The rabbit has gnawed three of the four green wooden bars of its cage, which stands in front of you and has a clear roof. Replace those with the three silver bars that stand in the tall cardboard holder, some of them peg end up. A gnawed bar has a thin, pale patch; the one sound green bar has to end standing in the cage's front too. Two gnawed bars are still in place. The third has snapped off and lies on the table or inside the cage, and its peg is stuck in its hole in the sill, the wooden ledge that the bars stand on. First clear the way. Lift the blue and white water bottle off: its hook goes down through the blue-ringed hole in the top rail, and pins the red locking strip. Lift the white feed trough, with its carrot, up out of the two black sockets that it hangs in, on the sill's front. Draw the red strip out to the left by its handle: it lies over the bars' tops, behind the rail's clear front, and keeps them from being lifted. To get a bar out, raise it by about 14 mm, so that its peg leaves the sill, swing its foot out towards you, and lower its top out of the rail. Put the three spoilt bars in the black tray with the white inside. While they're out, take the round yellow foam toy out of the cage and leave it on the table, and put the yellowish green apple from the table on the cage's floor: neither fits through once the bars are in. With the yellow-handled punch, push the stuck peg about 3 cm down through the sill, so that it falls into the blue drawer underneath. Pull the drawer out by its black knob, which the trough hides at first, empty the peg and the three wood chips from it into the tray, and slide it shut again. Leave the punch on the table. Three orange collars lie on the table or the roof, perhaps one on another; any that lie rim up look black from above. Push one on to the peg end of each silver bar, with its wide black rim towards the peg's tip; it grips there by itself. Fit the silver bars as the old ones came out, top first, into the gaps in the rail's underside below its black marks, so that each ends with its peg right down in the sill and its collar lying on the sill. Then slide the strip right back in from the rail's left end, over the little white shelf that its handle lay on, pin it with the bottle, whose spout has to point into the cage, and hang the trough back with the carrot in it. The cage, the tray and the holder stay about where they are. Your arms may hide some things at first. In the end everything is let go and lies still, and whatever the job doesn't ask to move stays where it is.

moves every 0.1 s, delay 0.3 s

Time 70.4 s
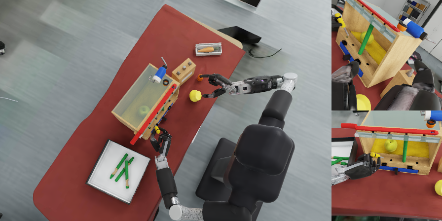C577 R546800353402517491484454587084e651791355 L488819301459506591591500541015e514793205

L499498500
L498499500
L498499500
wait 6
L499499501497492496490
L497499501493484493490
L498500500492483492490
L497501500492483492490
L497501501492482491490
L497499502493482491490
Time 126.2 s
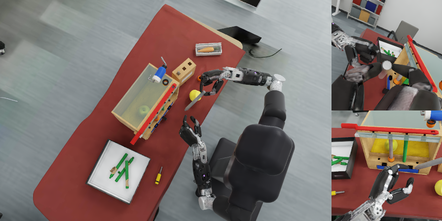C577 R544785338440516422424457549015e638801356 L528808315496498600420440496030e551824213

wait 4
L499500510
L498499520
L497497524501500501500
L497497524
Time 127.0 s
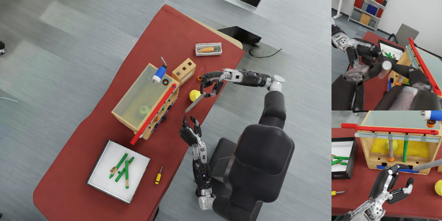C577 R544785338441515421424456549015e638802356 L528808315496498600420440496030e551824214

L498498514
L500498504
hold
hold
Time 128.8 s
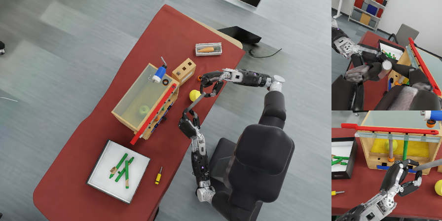C577 R544785338441515421424456548023e638803355 L527808325497497600421439496014e550823222

R492516496474495512500
R491516493474495512500
R490516491473495511500
R488516490473495511500
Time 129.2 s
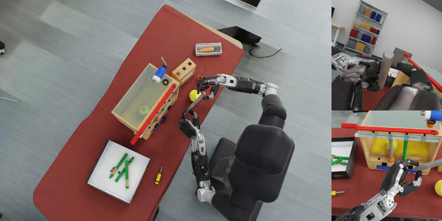C577 R542790337446481418428462557031e633813348 L527808325497497600421439496014e550823222

R487516489474495512500
R492509493486497507500
R497503497497499501500
hold
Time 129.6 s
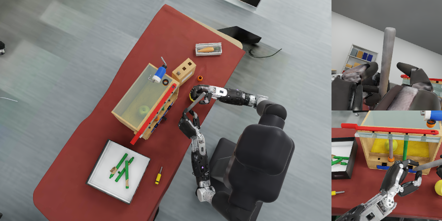C577 R538796334458441431429473565031e625823337 L527808324497497600421439496014e550823222

hold
R498496496499499500500
R496493493499498500500
R498495494
R500498498
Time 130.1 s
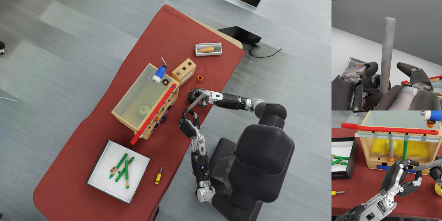C577 R536798332462435435429476566031e621826333 L527808324497497600421439496014e550823222

hold
hold
hold
R500500500499500500465
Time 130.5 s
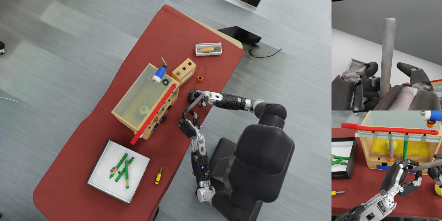C577 R535796331463434435428476565031e620826333 L527808324497497600421439496014e550823222

R500500500499500500465
R500500500500500500491
R500501500500500500491
R500501500500500500491
hold
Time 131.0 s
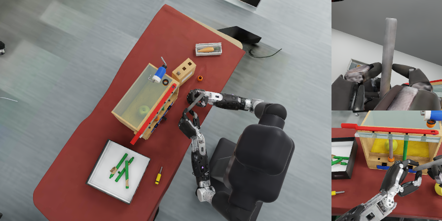C577 R535796331463434435428476565015e620826333 L527808324497497600421439496014e550823222

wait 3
L500500500500500500535
L500500500500500500535
L497504492500500500520
L494509483500500500505
L496507475496502507500
L501500471493504514500
L505490476489506521500
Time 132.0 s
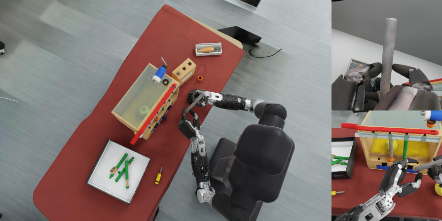C577 R535796331463434435428476565015e620826333 L527809322497497600421439496036e549823220

L508484484487507527500
L507480493487507529500
L504481498486507529500
L500480504486507530500
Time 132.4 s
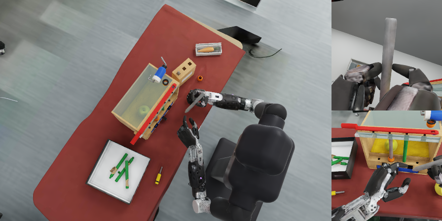C577 R535796331463434435428476565015e620826333 L528807313503509600438422509036e542819209

L497481509486507530500
L494482514487506530500
L492482517487506530500e471462521
L489482521486505530500
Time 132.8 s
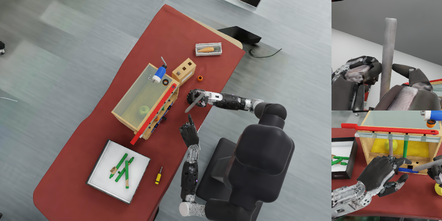C577 R535796331463434435428476565015e620826333 L529800312504531595477408531036e526807208

L487482524486505529500
L485482527486505529500
L483482529486504530500
L481481532485504530500
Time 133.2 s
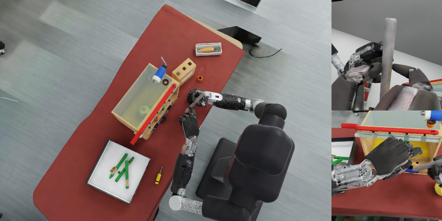C577 R535796331463434435428476565015e620826333 L526793320494550586520416550036e514791217

L480479534485504529500
L477477535485504529500
L475477536485503529500
L472475537485503528500
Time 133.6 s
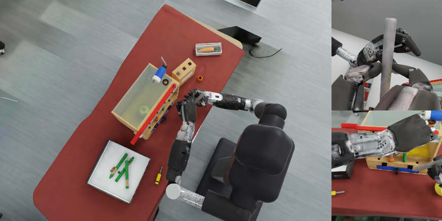C577 R535796331463434435428476565015e620826333 L518787332476562574554445564036e510773231

L470474537483503527500
L480495525490501517500
L492517514498500507500
L496518505
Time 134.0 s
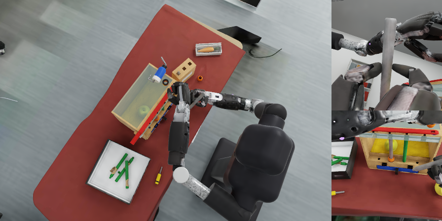C577 R535796331463434435428476565015e620826333 L506778347453564561572488568036e515759246

L499506501
hold
hold
L497508502
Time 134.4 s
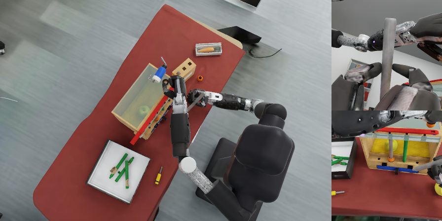C577 R535796331463434435428476565015e620826333 L502781352446562558573500568036e521757254

L495516504
L495519504
L496517503
L496514503
L497512503
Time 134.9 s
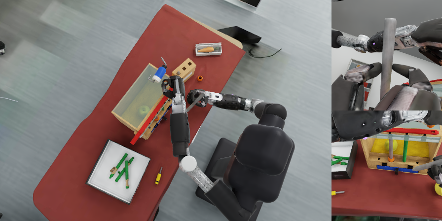C577 R535796331463434435428476565015e620826333 L501785353446561558573500568036e521759256

L499507501
L500503500
hold
hold
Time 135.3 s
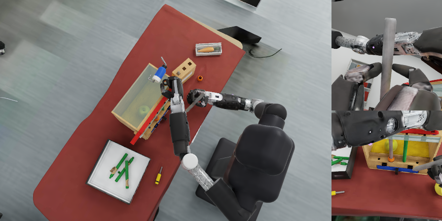C577 R535796331463434435428476565015e620826333 L499790354446561558573500568036e523762258

hold
R504488488493506498491 L499500500499500500460
R509477477485512497491 L500500500499500500460
R502492477490508499491 L501500500500500500476
R491510484497502500491 L501500500500500500476
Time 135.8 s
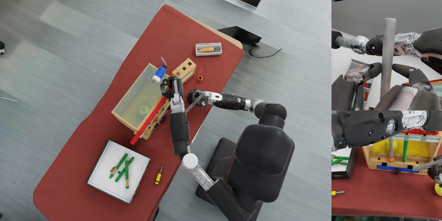C577 R535795330461433437429478567015e621826332 L499791354446562558573500568033e523762258

R491510493 L501488499501500499476
R497502498 L501477498
L510475487510499489490
L521481476519499478490
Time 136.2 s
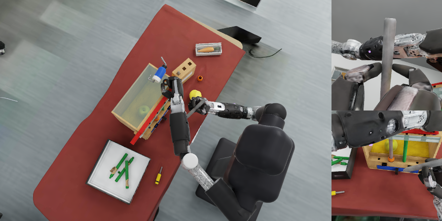C577 R535794322455427449435488575015e623829323 L500790354447562558573500568029e522762257

L521490465522500474490
L521494461522500473490
L519497456521501473490
L519498453521501473490
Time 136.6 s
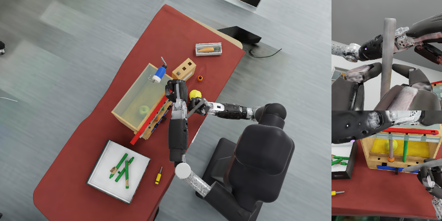C577 R535794322455427449435488575015e622829323 L506781348460560569570472565029e516763246

L516502448521501472490
L514505445521502472490
L509512442520502472490
L506516441519502472490
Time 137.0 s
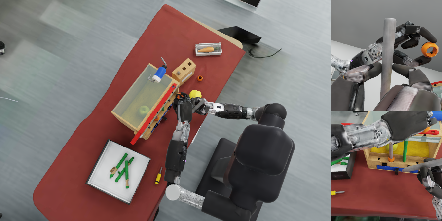C577 R535794322455427449435487575015e622829323 L516779330483545588551428547029e510776225

L501524448517502470490
L498531455516502469490e542543457
L496536472514501469490e543542476
L496539486514501467490
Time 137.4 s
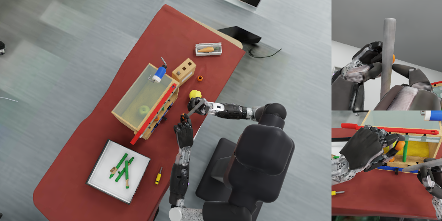C577 R535794322455427449435487575015e622829323 L520783307501519598517403519029e516794203

L498540504514500467490
L499540516513499467490
L502538529513499468490
L503537536513499468490
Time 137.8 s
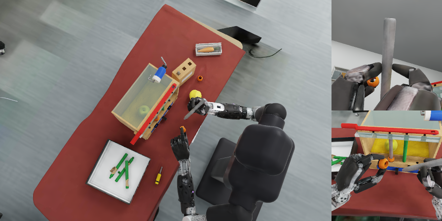C577 R535794322455427449435487575015e622829323 L519797297507494600471404497029e532810195

L503520523508499481490e529517531
L501505507502499495490e517508511
hold
hold
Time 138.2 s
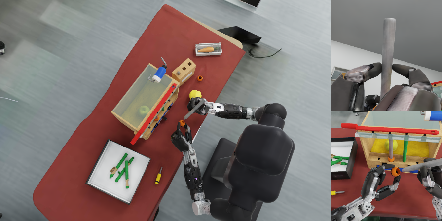C577 R535794322455427449435487575015e622829323 L520812308500475597433428481029e544821208

hold
R498503497
R497506494499500500491
R495508493
R494509494
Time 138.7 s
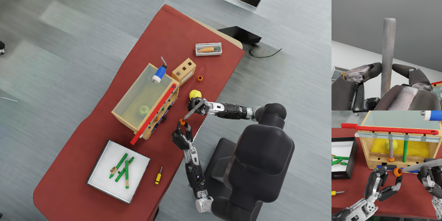C577 R534794322455427449435487575015e622829323 L520813309498474597432430480029e548823210

R493509493
R493509493
R492509493
R492509493
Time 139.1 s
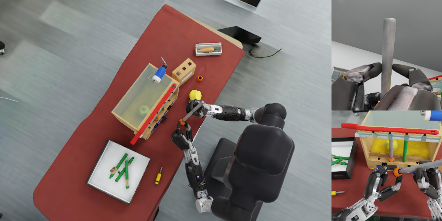C577 R532798320454427449436488576015e620830321 L520813309498474597432430480029e548823210

R496505496
R499502499
hold
hold
